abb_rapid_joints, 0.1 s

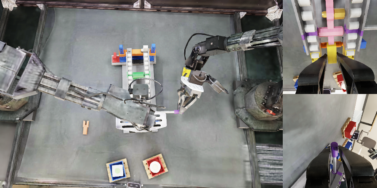R joints -26 11 43 59 68 117, -42 -156 67, -78 20 -59, -61 -3 79, 12. L joints -13 33 -14 4 73 -110, -107 -14 73, 4 0 -100, 8 -100 0, 16. Camera -209 -11 784, 29 0 -96, 3 -100 1
T_ROB_R: MoveAbsJ [-25.7,10.7,42.9,59.2,68.2,117.0], vmax, fine, tool0;
T_ROB_R: g_MoveTo 12.2;
T_ROB_L: MoveAbsJ [-12.7,32.7,-14.0,3.5,73.1,-109.5], vmax, fine, tool0;
T_ROB_L: g_MoveTo 15.6;

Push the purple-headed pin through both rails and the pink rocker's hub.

T_ROB_R: g_MoveTo 0.0;
T_ROB_L: MoveAbsJ [-12.3,32.4,-13.8,3.2,73.1,-109.4], vmax, fine, tool0;
T_ROB_L: g_MoveTo 0.0;
